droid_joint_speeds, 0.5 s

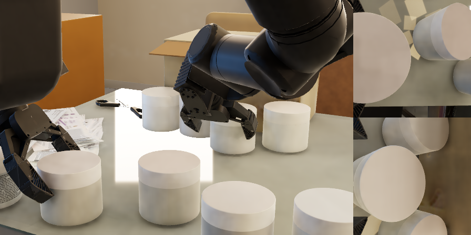R joints -44 -14 59 -71 -73 26 -49, 613 -31 37, 70 4 -71, 5 -100 -1, 108. L joints 3 62 -42 -137 12 43 -28, 231 94 35, 12 -59 -80, -98 -19 -1, 107. Camera -359 -398 397, 85 43 -30, 45 -89 0

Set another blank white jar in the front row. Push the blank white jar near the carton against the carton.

[-0.05, 0.05, -0.01, 0.11, 0.00, 0.02, 0.03, 0.31, -0.06, -0.09, -0.08, 0.06, -0.08, 0.03, -0.02, 0.42]
